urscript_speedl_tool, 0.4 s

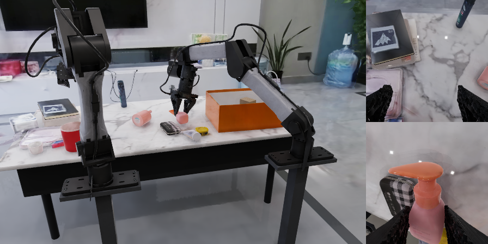R -14 408 1086, -20 94 -27, 86 30 40, 42. L -376 255 998, -15 71 69, 97 -1 23, 79. Camera 456, 0 38 93, 100 1 0

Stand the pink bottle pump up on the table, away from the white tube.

speedl(in_tool([0.187, -0.023, -0.042, -0.05, 0.98, -0.15]), a=5) # right
rq_move(255) # right
speedl(in_tool([0.000, 0.000, 0.000, 0.00, 0.00, 0.00]), a=5) # left
rq_move(40) # left
